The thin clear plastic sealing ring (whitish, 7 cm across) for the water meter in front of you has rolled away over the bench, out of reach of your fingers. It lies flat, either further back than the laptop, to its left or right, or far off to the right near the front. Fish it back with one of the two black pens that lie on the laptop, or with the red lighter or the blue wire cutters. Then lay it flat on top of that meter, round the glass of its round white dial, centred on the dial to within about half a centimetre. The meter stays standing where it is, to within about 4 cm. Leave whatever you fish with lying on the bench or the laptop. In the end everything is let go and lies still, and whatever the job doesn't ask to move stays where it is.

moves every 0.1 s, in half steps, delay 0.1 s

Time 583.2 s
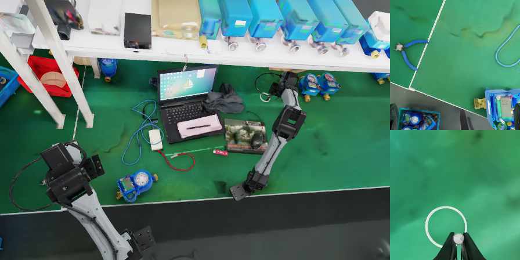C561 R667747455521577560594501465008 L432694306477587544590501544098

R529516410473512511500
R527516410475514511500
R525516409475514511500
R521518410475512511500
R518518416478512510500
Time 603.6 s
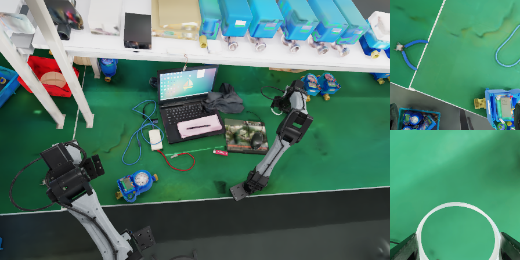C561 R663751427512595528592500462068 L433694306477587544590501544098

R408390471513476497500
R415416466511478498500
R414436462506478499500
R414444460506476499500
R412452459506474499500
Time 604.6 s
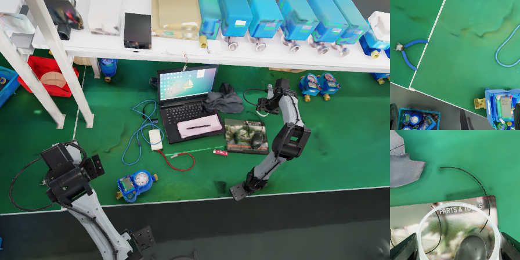C561 R630736411503595532600500490068 L433694306477587544590501544098

R414472460510470500500
R413474457510468500500
R415474458510468502500
R415474458508468502500
R415476458508468502500
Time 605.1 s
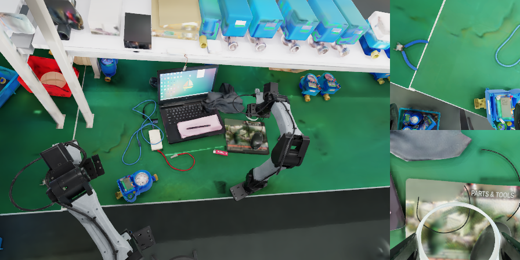C561 R614735403497595533600500509068 L433694306477587544590501544098

R415478456508466502500
R416480452505466503500
R416480450505464503500
R419482448505464503500
R419482446505462503500
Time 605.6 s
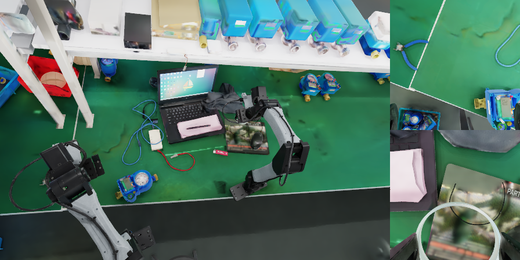C561 R598735395489594532595500531068 L433694306477587544590501544098

R419482446505462503500
R419484446504462503500
R420486444504462503500
R422486445504462503500
R422484443503460505500
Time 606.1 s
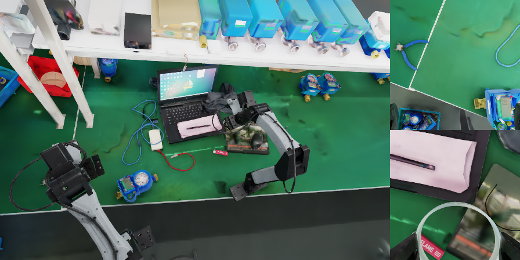C561 R581735386482594529584500554068 L433694306477587544590501544098

R424484443503460505500
R424486441503460505500
R424486441503460505500
R424486441501462504500
R424484441501462504500
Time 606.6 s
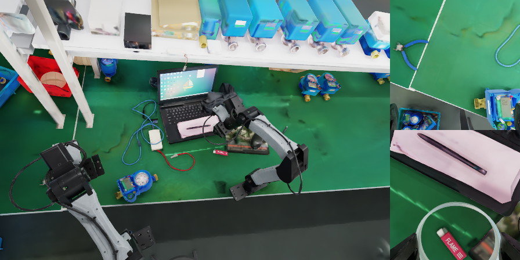C561 R566734376475594523567500574068 L433694306477587544590501544098

R422484445501462504500
R421484447501462504500
R418480450503462505500
R416476452505464507500
R416474452505464507500
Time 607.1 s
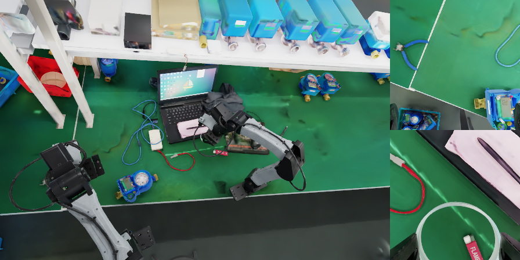C561 R551736365472595515547501588068 L433694306477587544590501544098

R414474453504466509500
R414474453504466509500
R414474453502468509500
R412474451502468509500
R414472450502468511500
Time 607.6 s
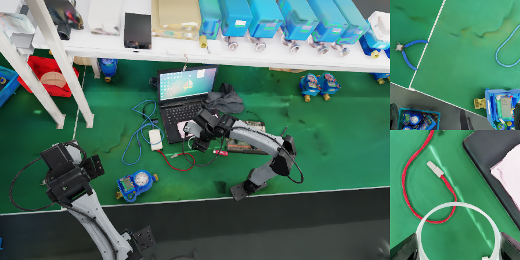C561 R536736356469595508527501596068 L433694306477587544590501544098

R415474448502470511500
R415474446502470511500
R415474446500470508500
R415474446500472508500
R416474444500472508500
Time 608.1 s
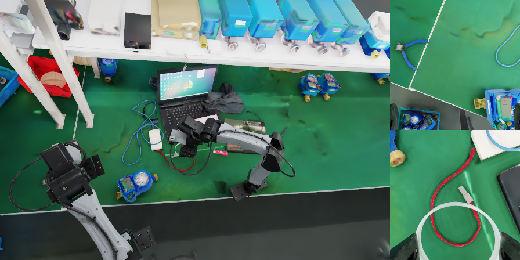C561 R520736346467594502509501600068 L433694306477587544590501544098

R420476442500474508500
R420476441501474506500
R423478439499476506500
R423478439499476506500
R423480439499476506500
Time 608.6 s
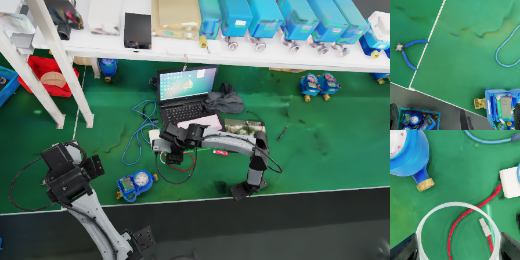C561 R504736336467595497494501600068 L433694306477587544590501544098

R423482439498476508500
R425482439498476508500
R450482455499482506500
R454482458499484506500
R457480460499484506500
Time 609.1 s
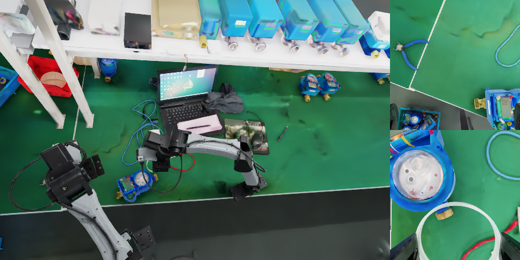C561 R492737328468595494483501599068 L433694306477587544590501544098

R454482458498484508500
R465484462499486506500
R470484465497488505500
R474480470497490505500
R476482470497490505500
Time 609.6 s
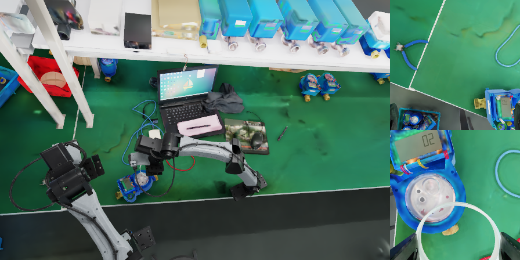C561 R485737324468594492477501597068 L433694306477587544590501544098

R477482471499490506500
R479484471499490506500
R479484471499490506500
R481484472499490506500
R485482474497492504500
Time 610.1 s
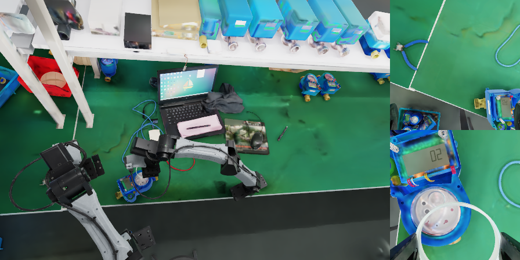C561 R482737321467594491474500597068 L433694306477587544590501544098

R490482478497492504500
R492482482497494505500
R493482482499494506500
R493482482499494506500
R493482482499494506500
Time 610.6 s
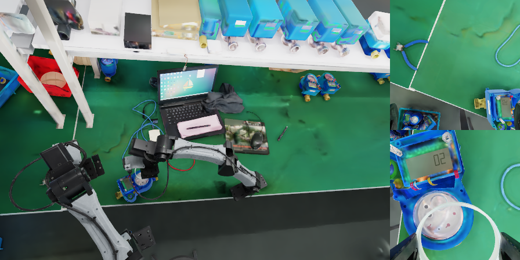C561 R481737320468594490473501596068 L433694306477587544590501544098

R495482485499496506500
R496486491
R499490496
R498490500
R498490500
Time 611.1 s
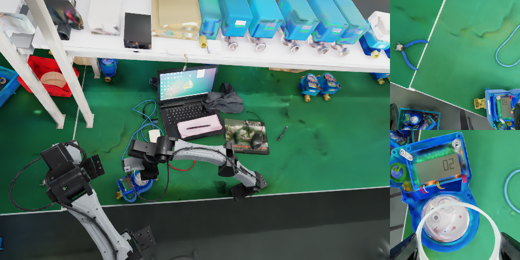C561 R481736318467594489471501596068 L433694306477587544590501544098

R500490500
R500492500
R500492500
R500492500
R502492500
R502492500
R502492500
R502492500
R502492500
R502494500
R502496500
hold
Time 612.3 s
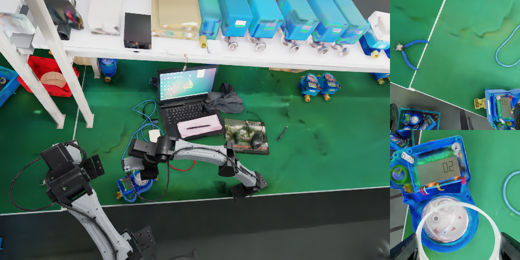C561 R480735318466593489471501596068 L433694306477587544590501544098

hold
R500506500
R500506500
R500518492
R499530484
R503540478
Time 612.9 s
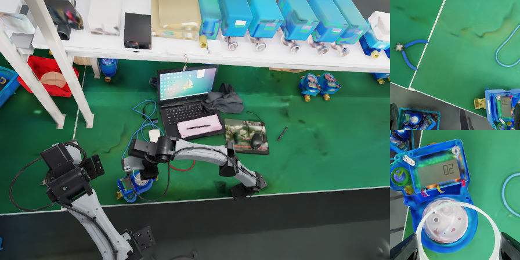C561 R480736317465593489471500596068 L433694306477587544590501544098

R504540480
R504532489
R505526497
R504522503
R504518503
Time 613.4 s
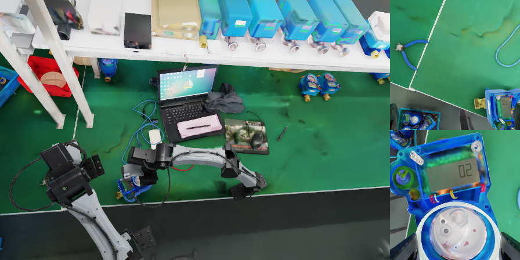C561 R480743314466593488469501595068 L433694306477587544590501544098

R505518503
R505520503
R505520505
R503516505
R503510505
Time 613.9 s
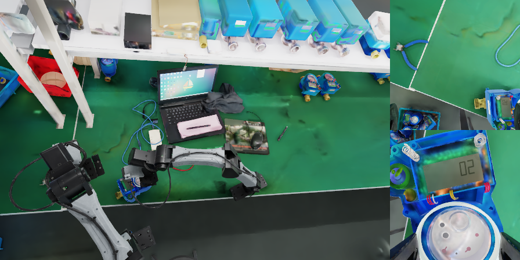C561 R480746314466593488469501595068 L433694306477587544590501544098

R503506505
R503506505
R503506505
R501504504
R501502504
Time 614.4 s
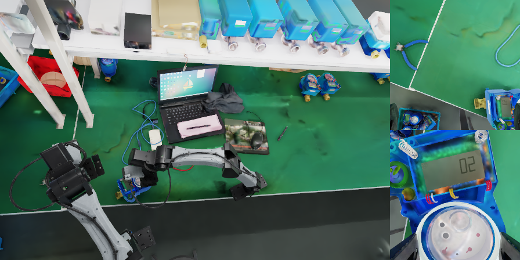C561 R480747314466593488470501595068 L433694306477587544590501544098

hold
hold
hold
hold
R502500500
R504500501
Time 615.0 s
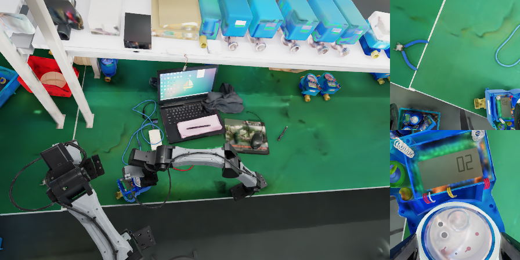C561 R480747314466593489471501596068 L433694306477587544590501544098

R504500501
hold
hold
hold
hold
R500500502500500500524
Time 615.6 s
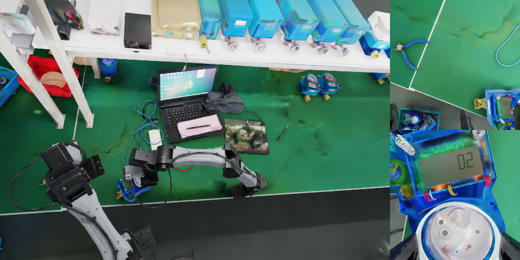C561 R481747314466593489471501596068 L433694306477587544590501544098

R500500502500500500524
R500500502500500500514
hold
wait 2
R500476502
R500450502
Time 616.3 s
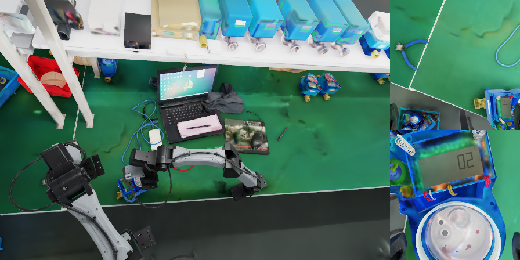C561 R481747314467594489471501596090 L433694306477587544590501544098

R494426501
R485418503
R487448501
R485484501
R489522502500500492500
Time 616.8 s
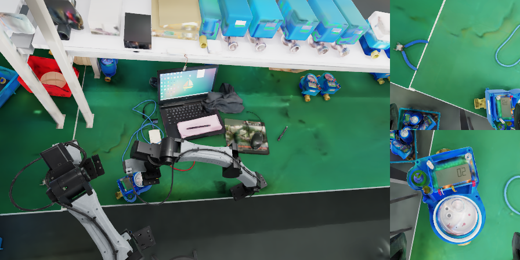C561 R482727314462592489471499596090 L433694306477587544590501544098

R491538502500500490500
R492538500500500492500
R493534503500500492500
R493532503499500494500
R494532501499500494500
